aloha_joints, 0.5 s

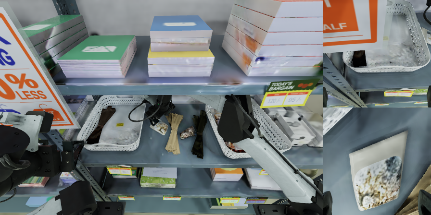R joints 48 153 150 -74 0 -2, 370 106 62, 14 17 -98, 77 -64 0, 84. L joints -54 9 52 -90 -41 -36, 110 347 235, 83 -3 -55, -3 -100 1, 97. Camera -99 77 550, 75 2 -67, 2 -100 -2
[-0.938, 0.158, 0.905, -1.564, -0.715, -0.620, 0.99, 0.839, 2.670, 2.621, -1.300, -0.003, -0.034, 0.85]

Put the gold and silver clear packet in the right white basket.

[-0.938, 0.158, 0.905, -1.564, -0.715, -0.620, 1.00, 0.840, 2.710, 2.600, -1.275, 0.001, -0.033, 0.84]
